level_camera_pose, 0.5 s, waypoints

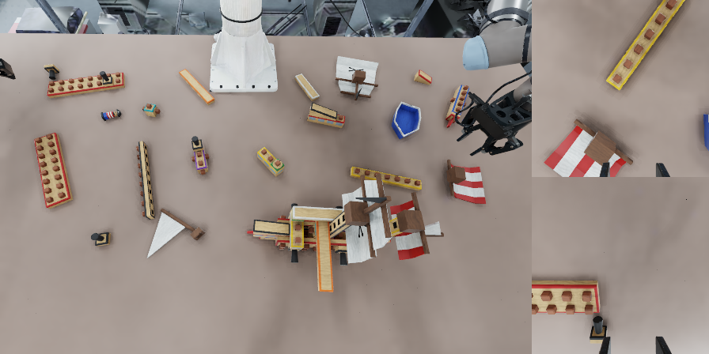R -783 582 591, -16 84 52, -96 -1 -28, 47. L 591 548 363, 4 100 -1, -41 3 91, 48. Camera 704, 4 91 42, 100 -5 0
R304646398484584552404499472047 L648637341504600499459503591048

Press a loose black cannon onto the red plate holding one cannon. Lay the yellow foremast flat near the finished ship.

R313654422479571567405500470048 L612654330500600500520500598048
